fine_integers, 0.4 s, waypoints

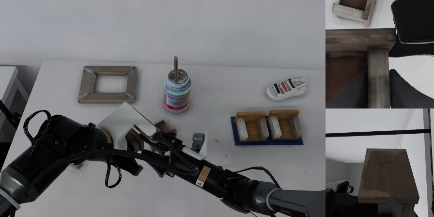R 286 91 177, 43 90 2, -5 4 -100, 84. L 267 134 180, 34 -26 -90, -63 -78 -1, 16. Camera -5 38 762, 56 3 -83, 6 -100 0
28650,9086,17731,-15107,3868,-3013,8382,26748,13427,17968,27686,-9819,6353,1605

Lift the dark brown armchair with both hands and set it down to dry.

29676,11536,17965,-14951,4167,-2973,8417,27578,12363,19231,27214,-9314,7062,52
